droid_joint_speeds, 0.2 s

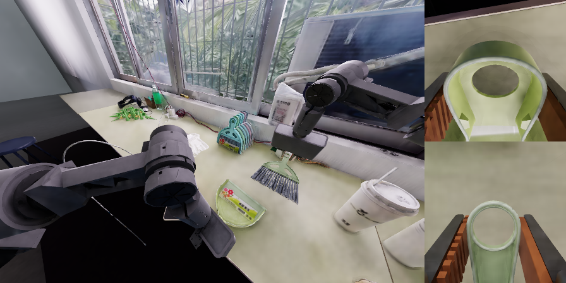R joints 58 82 -39 75 92 68, 715 -310 124, 30 -25 -92, -63 -78 0, 23. L joints -57 99 -65 86 -79 -28, 492 -8 50, 18 -19 -96, 73 68 0, 38. Base. Camera 358 2 458, 81 -1 -59, -1 -100 1

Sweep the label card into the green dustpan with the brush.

[0.00, 0.00, 0.00, 0.00, 0.00, 0.00, 1.00, 0.00, 0.00, 0.00, 0.00, 0.00, 0.00, 1.00, 0.046, -0.007, -0.02]
